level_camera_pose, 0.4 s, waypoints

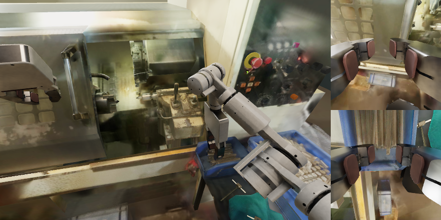R 258 666 517, 18 98 -2, 14 -5 -99, 57. L -406 292 449, -29 72 63, 93 8 35, 44. Base. Camera 797, 0 60 80, 100 0 0
R565667379518598498514495401057 L399573362471572563593508535044 B500500500

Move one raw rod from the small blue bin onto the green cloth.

R564667379518598498514495401053
